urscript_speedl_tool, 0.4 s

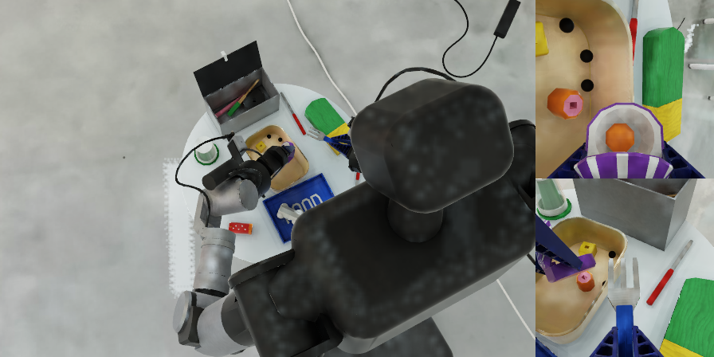R 161 1247 455, -76 52 38, 44 0 90, 12. L 47 1297 439, 45 64 62, 52 -75 40, 50. Camera 1377, 0 96 28, 100 0 0

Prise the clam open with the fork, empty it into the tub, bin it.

speedl(in_tool([-0.090, -0.004, 0.062, -0.39, -0.05, 0.24]), a=5) # right
rq_move(255) # right
speedl(in_tool([0.000, 0.002, 0.000, -0.01, 0.01, -1.23]), a=5) # left
rq_move(235) # left
